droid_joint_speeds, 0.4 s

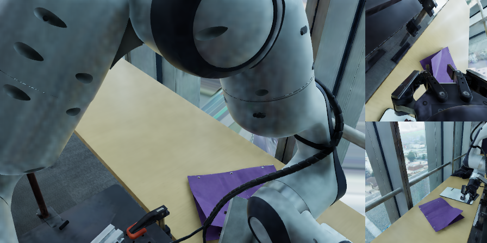R joints -8 39 -8 -129 77 122 -38, 458 31 107, 13 77 -62, 68 39 62, 48. Camera 46 -318 797, 50 63 -59, 78 -62 0

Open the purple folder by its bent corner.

[-0.02, 0.12, 0.03, 0.07, 0.06, 0.00, -0.04, 0.46]
